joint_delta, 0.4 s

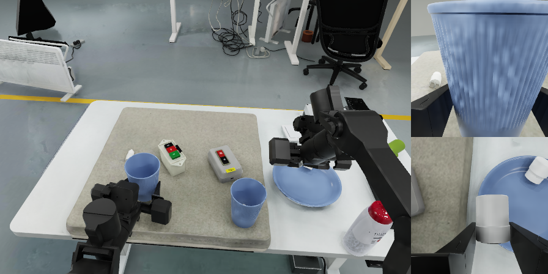R joints 9 116 119 -65 -4 6, 483 -158 102, 46 14 -88, 11 -99 -11, 27. L joints -1 83 25 52 6 4, 406 223 64, 99 -13 -10, -13 -99 -5, 64. Camera -1 38 605, 74 6 -67, 9 -100 2

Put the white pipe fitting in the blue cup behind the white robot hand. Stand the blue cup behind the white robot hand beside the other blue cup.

R612453510460443841490 L398530496560577599489
